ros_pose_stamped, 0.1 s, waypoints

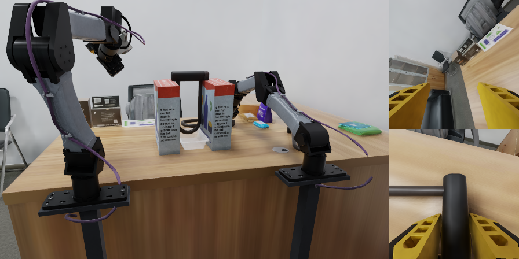R 656 -253 22, 58 19 -79, 31 -95 0, 41. L 375 307 347, 90 28 -33, -11 -59 -80, 76. Camera -604 174 372, 93 -20 -30, -21 -98 0
right_pose: {position: {x: 0.6557, y: -0.2528, z: 0.0224}, orientation: {x: -0.934, y: -0.150, z: -0.321, w: 0.050}}
right_gripper: {position: 0.0406}
left_pose: {position: {x: 0.3752, y: 0.3074, z: 0.3471}, orientation: {x: -0.766, y: 0.283, z: -0.458, w: 0.352}}
left_gripper: {position: 0.0762}

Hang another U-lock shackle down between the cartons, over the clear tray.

right_pose: {position: {x: 0.6592, y: -0.2556, z: 0.0524}, orientation: {x: -0.928, y: -0.136, z: -0.340, w: 0.061}}
right_gripper: {position: 0.0000}
left_pose: {position: {x: 0.3750, y: 0.3067, z: 0.3469}, orientation: {x: -0.764, y: 0.283, z: -0.458, w: 0.355}}
